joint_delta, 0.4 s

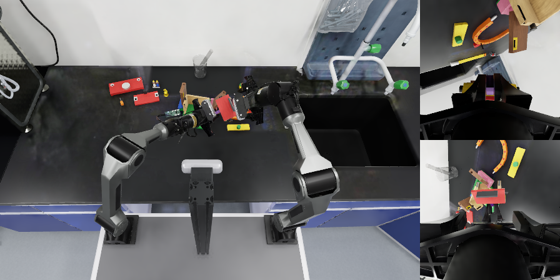R joints 13 89 -89 16 63 -101, 373 -154 308, 47 33 -82, -79 -25 -56, 76. L joints -32 117 -73 56 -19 -21, 440 -54 150, 57 -69 -45, 82 42 39, 11. Camera -199 -12 1038, 50 -2 -87, -1 -100 2

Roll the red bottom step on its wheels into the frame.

R496504497498503503501 L487467478385673444489
